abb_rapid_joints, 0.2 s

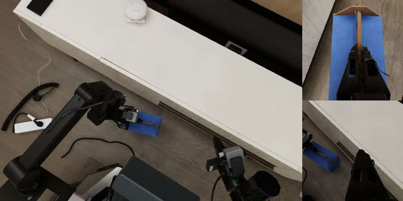R joints 29 80 -40 -32 7 -20, 377 -118 207, 62 63 -46, 71 -70 0, 0. L joints -11 148 -49 -66 -43 54, 325 129 -150, 23 -78 -58, -96 -28 0, 5. Camera 277 43 869, 15 9 -98, 51 -86 0
T_ROB_R: MoveAbsJ [29.1,80.1,-39.7,-31.6,7.3,-20.4], vmax, fine, tool0;
T_ROB_R: g_MoveTo 0.0;
T_ROB_L: MoveAbsJ [-11.0,148.1,-49.2,-66.4,-42.6,53.8], vmax, fine, tool0;
T_ROB_L: g_MoveTo 4.9;

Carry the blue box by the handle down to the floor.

T_ROB_L: MoveAbsJ [-10.3,154.9,-55.5,-66.5,-43.0,54.0], vmax, fine, tool0;
T_ROB_L: g_MoveTo 0.0;
